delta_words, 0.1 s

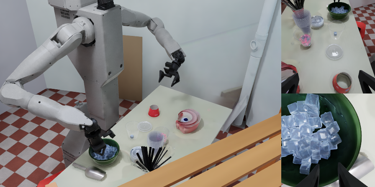R -219 1084 1010, 15 99 8, 51 -1 -86, 27. L 165 920 1466, -47 51 -72, -84 0 55, 89. Camera 1175, 0 56 83, 100 0 0

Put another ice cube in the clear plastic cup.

R right 1 up 1 away 7 tipaway 1 ccw 1 open 1 L right 0 tipaway 0 open 1
